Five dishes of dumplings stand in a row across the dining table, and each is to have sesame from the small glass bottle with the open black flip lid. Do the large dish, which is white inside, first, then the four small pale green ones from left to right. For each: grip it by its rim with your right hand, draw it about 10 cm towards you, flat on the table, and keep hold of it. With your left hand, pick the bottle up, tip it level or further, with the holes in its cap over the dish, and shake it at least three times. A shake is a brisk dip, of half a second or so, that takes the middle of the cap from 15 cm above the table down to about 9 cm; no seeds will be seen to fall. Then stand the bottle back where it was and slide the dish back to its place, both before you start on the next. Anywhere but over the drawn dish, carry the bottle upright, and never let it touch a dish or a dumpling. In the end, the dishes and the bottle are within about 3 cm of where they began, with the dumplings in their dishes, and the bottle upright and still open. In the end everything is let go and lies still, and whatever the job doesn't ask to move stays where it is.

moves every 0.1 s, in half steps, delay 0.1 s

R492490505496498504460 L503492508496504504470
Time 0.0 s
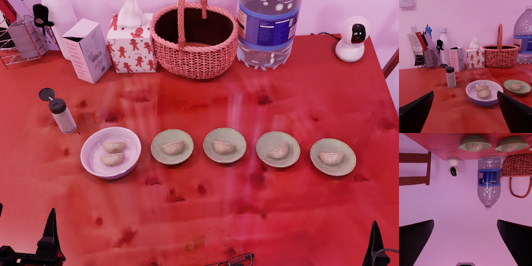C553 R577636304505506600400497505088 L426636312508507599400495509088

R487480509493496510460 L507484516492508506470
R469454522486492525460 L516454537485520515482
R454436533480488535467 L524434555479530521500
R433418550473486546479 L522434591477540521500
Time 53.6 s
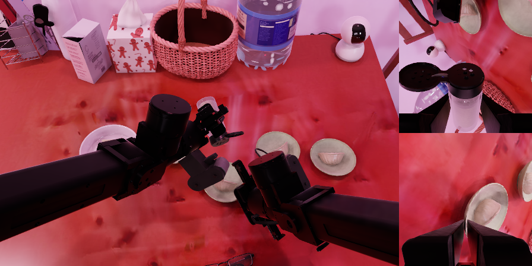C553 R517674335465579550454439564005 L506644359551548572568427500038

L504518504
L504434504
L504386504
L502392500
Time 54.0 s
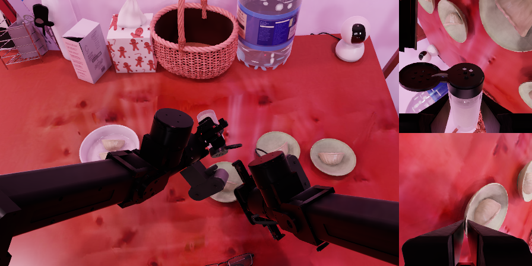C553 R517674335465579550454439564005 L506645359551547572568427500038

L494460492485492489490
L485510491472484474490
L481538491457468447490
L481538491449458425490
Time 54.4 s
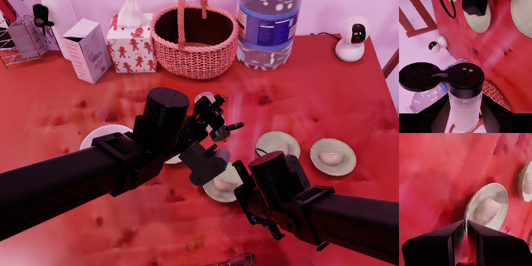C553 R517674335465579550454439564005 L505637358551547572559420510038

L485530491444452413490
L491524489444452409490
L499524484442454408490
L505524480442454408490
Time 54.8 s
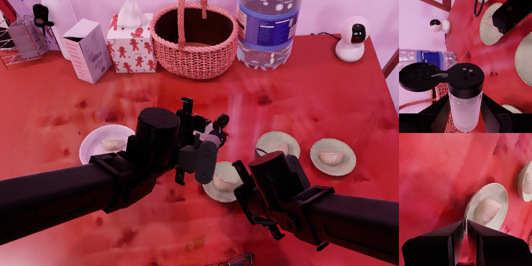C553 R517674335465579550454439564005 L502644356552545573507413549038

L511522479442454408490
L515522479442454408490
L519518479440456408490
L521514479440458408490
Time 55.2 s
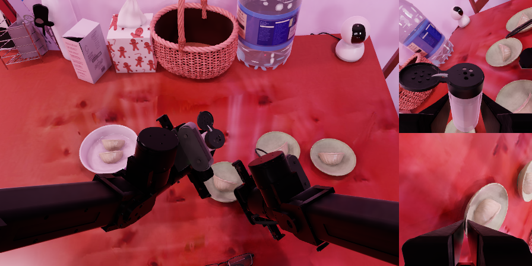C553 R517674335465579550454439564005 L503648353554541573448448568038

L521508483451466423490
L517504487460472438490
L508502495478484465490
L502502500489492485490
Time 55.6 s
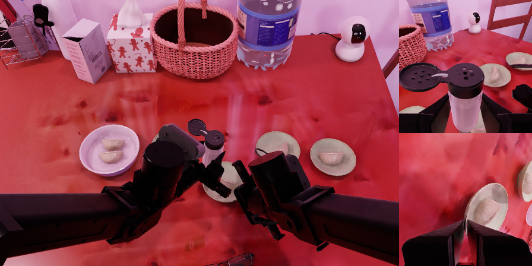C553 R517674335465579550454439564005 L506649350557537574422495563038

L500504502
L500506500
L500506500
L500506500
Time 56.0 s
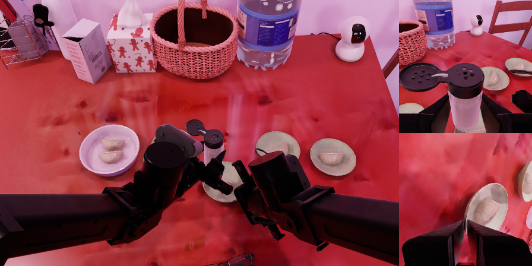C553 R517674335465579550454439564005 L506649350557536574421501561038

hold
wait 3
L488500505
L477500510500502500490
L447498521502504500490
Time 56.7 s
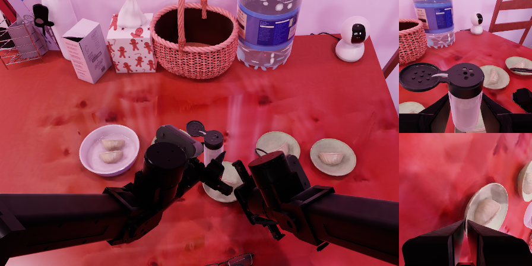C553 R517674335465579550454439564005 L505650350557537574421501561038

L422494533502506500490
L395490547504508500490
L381488550504512500490
L371490552504512500490
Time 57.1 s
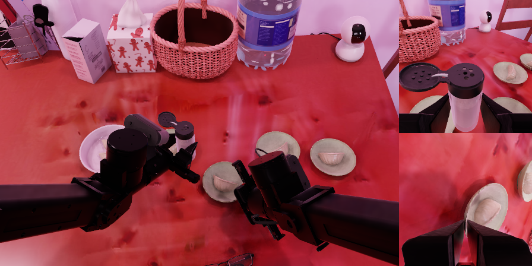C553 R517674335465579550454439564005 L485650359558537572422502562038

L373492550502514500490
L375496548502516500490
L375498548502516500490
L375502546500516502490
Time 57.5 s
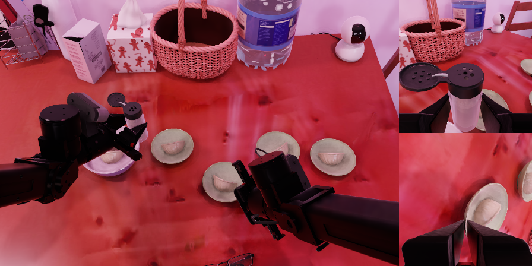C553 R517674335465579550454439564005 L462648369561536571424501565038

L377500546500516502490
L377502544500516500490
L376504542498516500490
L382516540498514500490
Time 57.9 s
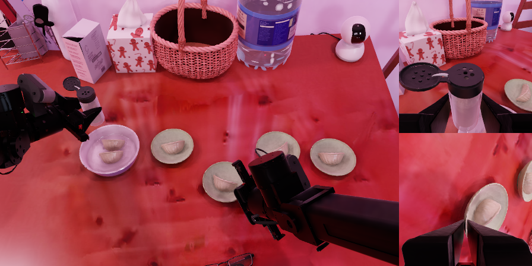C553 R517674335465579550454439564005 L436648381564536568427500569038

L388528537498514498490
L427566521496512496490
L464594506498512496490
L496586496498510496490
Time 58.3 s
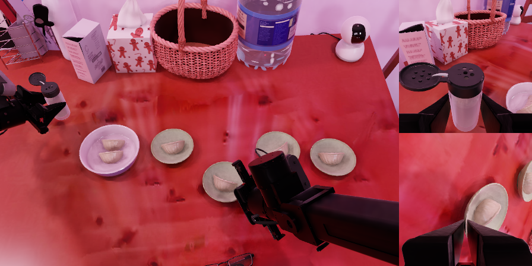C553 R517674335465579550454438564004 L415656389566537565429501571038

L506560496502508498490
L506524496506506498490
L506516494504506498490
L506512494502506498521
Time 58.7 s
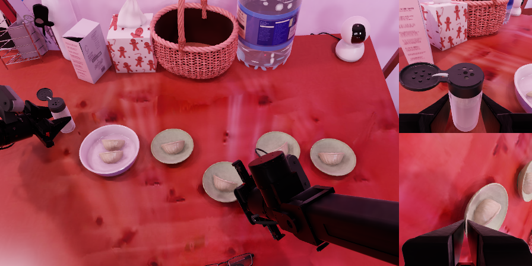C553 R517674335465579550454438564004 L415666389567537564431501572038

L505510492498504498521
L503510492498504496518
L503508492
R501500508 L497504484
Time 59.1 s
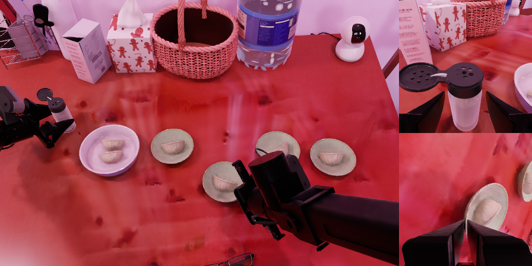C553 R517674335465579550454438564004 L415667389568536564432500573057

R501500518 L491500479
R503498542 L478494467
R502498558 L468484462
R502498570 L470482466
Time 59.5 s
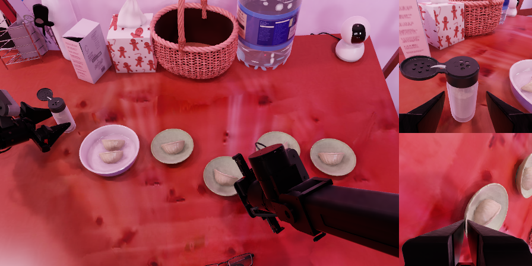C553 R517674340466579551455439565004 L412666386569536563432501573057

R499498574 L480488471
R499498572 L493496480
R498498568 L503498488
R497498548 L505500492
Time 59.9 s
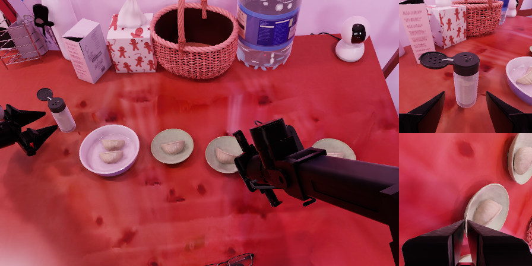C553 R518674356466579550455439566005 L408664382568536564432500573057

R496500532 L505498492
R495498516 L505498492
R495498508 L506498494
R494500502 L504500496
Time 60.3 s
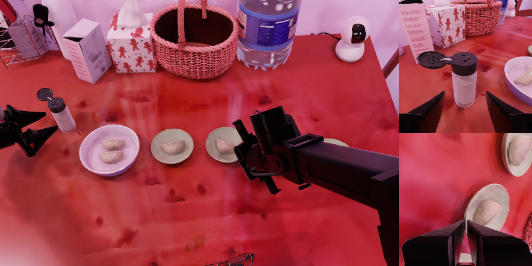C553 R518674360466580550455439566005 L408664382569536563432501573057

R494500502
R494498502
R494500502
R496500502
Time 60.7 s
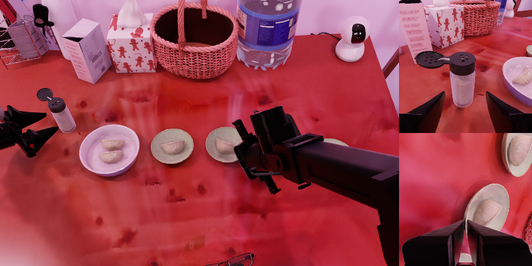C553 R518674360466580550455439565004 L408664382569536563433502574057

R496498502
hold
hold
hold
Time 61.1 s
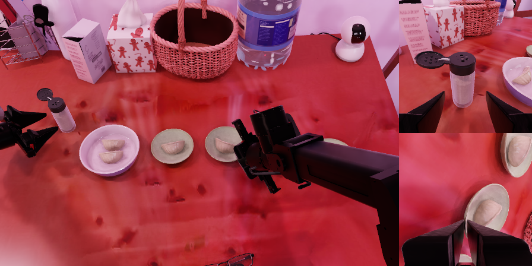C553 R518674360465579550455439565004 L408664382569536563433502574057

R498500498500500502517
R498500498500500500517
R500498500500500500513
R500494504
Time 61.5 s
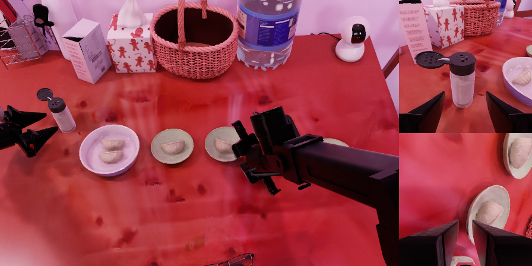C553 R518675359465580549454440565019 L408664382569536563433502574057

R504482498
R509472491
R523452479
R534440470
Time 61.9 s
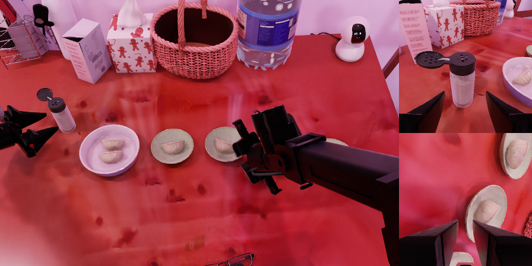C553 R519671358465579549455439565020 L408664382569536563433502574057

R582458465502504500500
R622482466502508500500
R635506481500510500500
R616512495502506500500
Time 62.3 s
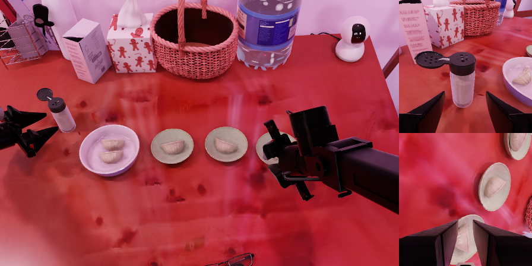C553 R536666352467580551458440568020 L408664382569536563433502574057

R572510501
R546506505504500500500
R516498507
R504498504
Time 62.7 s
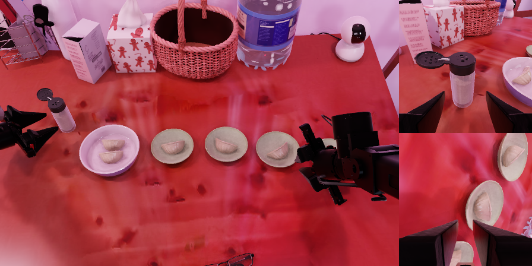C553 R550668351469580552460440569020 L408664382569536563433502574057

hold
hold
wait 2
R496504506
R495512512
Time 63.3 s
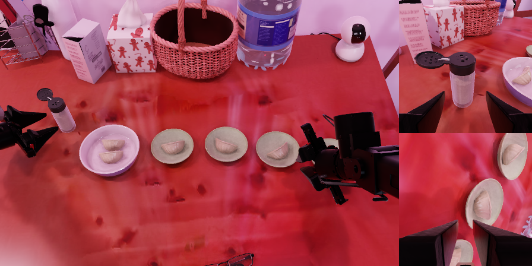C553 R550668352469579552460439568020 L408664382569536563433502574057

R491522519
R487526523
R489522521
R491516517
